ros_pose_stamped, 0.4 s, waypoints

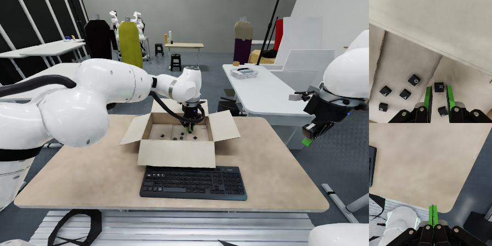R 314 -474 214, 0 0 -100, 34 -94 0, 0. L 583 -62 41, 0 0 -100, 45 -89 0, 25. Camera -53 -23 574, 79 -1 -61, 0 -100 2
right_pose: {position: {x: 0.3138, y: -0.4741, z: 0.2138}, orientation: {x: -0.985, y: -0.175, z: -0.001, w: 0.000}}
right_gripper: {position: 0.0000}
left_pose: {position: {x: 0.5830, y: -0.0618, z: 0.0414}, orientation: {x: -0.973, y: -0.230, z: 0.001, w: 0.000}}
left_gripper: {position: 0.0253}

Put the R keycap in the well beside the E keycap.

right_pose: {position: {x: 0.3138, y: -0.4739, z: 0.2137}, orientation: {x: -0.985, y: -0.175, z: -0.002, w: 0.001}}
right_gripper: {position: 0.0004}
left_pose: {position: {x: 0.5824, y: -0.0617, z: 0.0268}, orientation: {x: -0.973, y: -0.230, z: 0.000, w: 0.001}}
left_gripper: {position: 0.0250}
